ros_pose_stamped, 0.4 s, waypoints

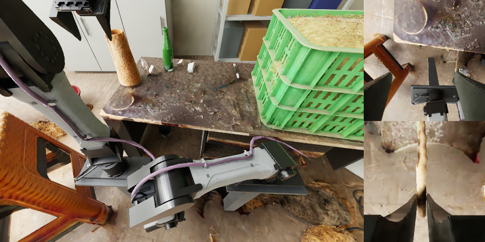R -66 45 138, 37 -6 -93, -7 -100 3, 13. L 267 279 771, 46 2 -89, 2 -100 -1, 87. Camera -176 4 917, 65 5 -76, 5 -100 -2
right_pose: {position: {x: -0.0661, y: 0.0446, z: 0.1378}, orientation: {x: 0.981, y: -0.029, z: 0.192, w: 0.023}}
right_gripper: {position: 0.0128}
left_pose: {position: {x: 0.2675, y: 0.2785, z: 0.7705}, orientation: {x: -0.971, y: -0.006, z: -0.239, w: 0.009}}
left_gripper: {position: 0.0870}

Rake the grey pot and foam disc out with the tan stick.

right_pose: {position: {x: -0.0555, y: 0.0300, z: 0.1628}, orientation: {x: 0.981, y: -0.025, z: 0.186, w: 0.039}}
right_gripper: {position: 0.0006}
left_pose: {position: {x: 0.2675, y: 0.2785, z: 0.7707}, orientation: {x: -0.971, y: -0.006, z: -0.240, w: 0.009}}
